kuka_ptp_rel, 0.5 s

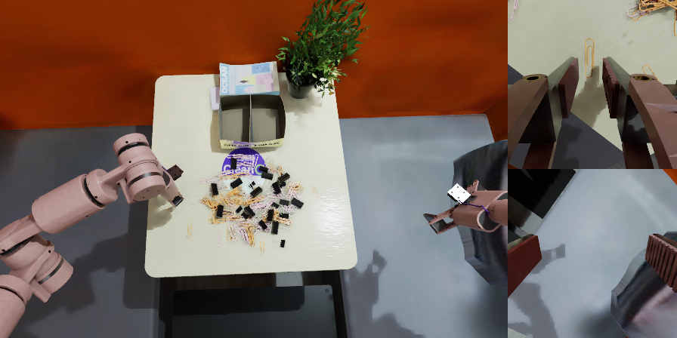R joints -73 54 121 -128 55 135 -16, 394 -438 127, 30 2 -95, 60 -78 17, 81. L joints -141 -87 139 -79 -45 101 -22, 451 208 54, 0 -1 -100, -70 -72 1, 21. Camera 207 23 943, 33 -3 -94, -3 -100 2

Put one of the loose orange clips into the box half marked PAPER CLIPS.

L: PTP_REL {A1 1.17, A2 -0.22, A3 0.57, A4 1.47, A5 1.04, A6 -2.12, A7 1.30}
L: GRIP(20.9)
